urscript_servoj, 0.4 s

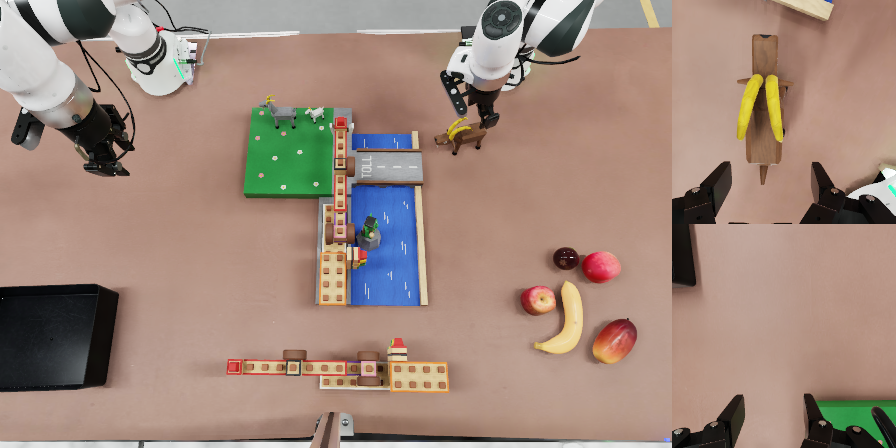R joints 18 -15 -4 -126 -1 113 107, 462 -404 332, 0 0 -100, -100 1 0, 53. L joints -31 -29 -5 -168 6 127 33, 230 397 135, -10 20 -97, -95 -31 3, 70. Camera 855 34 1047, -33 -1 -94, 0 100 -2
servoj([0.3185, -0.2679, -0.0652, -2.2045, -0.0094, 1.9704, 1.8623]) # right
rq_move(105) # right
servoj([-0.5426, -0.5109, -0.0907, -2.9325, 0.0985, 2.2171, 0.5838]) # left
rq_move(56) # left

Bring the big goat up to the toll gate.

rq_move(104) # right
servoj([-0.5183, -0.4953, -0.1070, -2.9599, 0.1684, 2.2652, 0.5825]) # left
rq_move(58) # left
